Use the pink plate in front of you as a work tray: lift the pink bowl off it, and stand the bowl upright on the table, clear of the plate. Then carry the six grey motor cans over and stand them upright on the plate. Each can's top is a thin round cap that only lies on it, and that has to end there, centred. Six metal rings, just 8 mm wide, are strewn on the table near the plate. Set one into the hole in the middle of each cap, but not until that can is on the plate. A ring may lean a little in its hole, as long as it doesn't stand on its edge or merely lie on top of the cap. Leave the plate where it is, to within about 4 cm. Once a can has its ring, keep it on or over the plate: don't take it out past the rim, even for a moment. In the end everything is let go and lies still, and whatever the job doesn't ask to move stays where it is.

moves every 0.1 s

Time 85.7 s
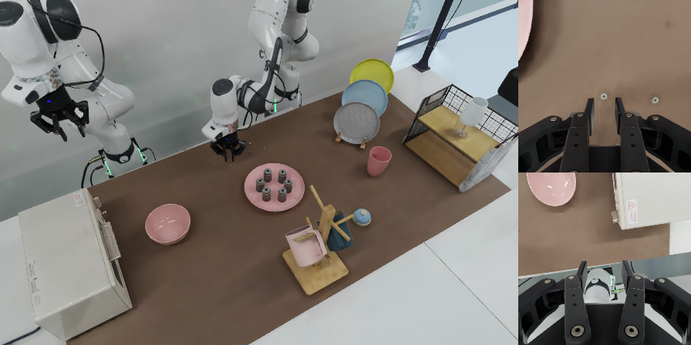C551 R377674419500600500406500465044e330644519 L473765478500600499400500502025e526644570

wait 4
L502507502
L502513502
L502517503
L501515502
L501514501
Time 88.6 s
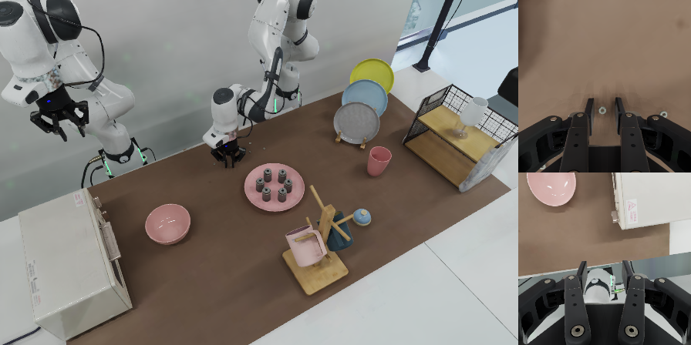C551 R377674419500600500406500465044e330644519 L473774477500600499400500503025e526646565

L503501504
L502501503
L502501503
L502501503501500500475
L502501503501500500475
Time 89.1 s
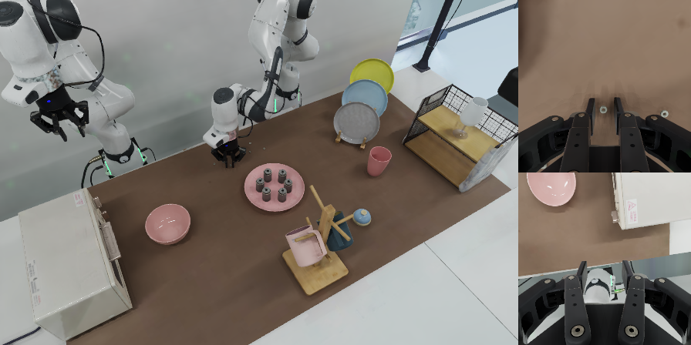C551 R377674419500600500406500465044e330644519 L474774478500600499400500502015e526646566

L502501503501500500477
L499498503501500500492
L498498502501501500493
L498498502501501500493
L498498502
L498498502
L498498502
L498498502
L499488501
L500478500
L506461493
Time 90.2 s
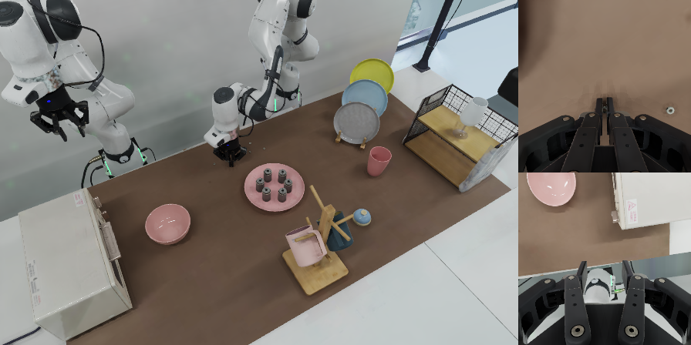C551 R377674419500600500406500465044e330644519 L475773479501600500400501503007e526645567

L510446485
L520436472
L528433462
L532447458
L532463457501500503493
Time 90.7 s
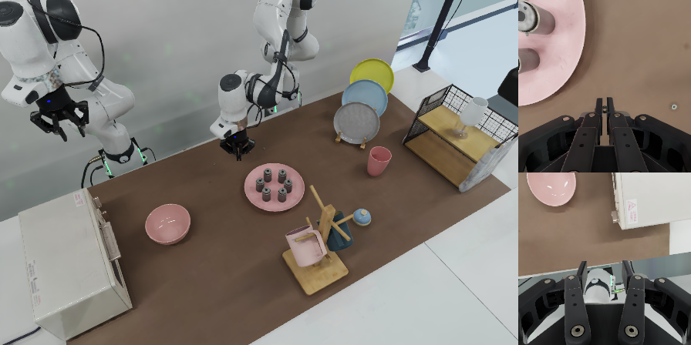C551 R377674419500600500406500465044e330644519 L485755470503600499400503503007e528643572

L529477457501500504493
L517487467502500504493
L515495465502500504493
L513499464502501504493
L515501462501501504493
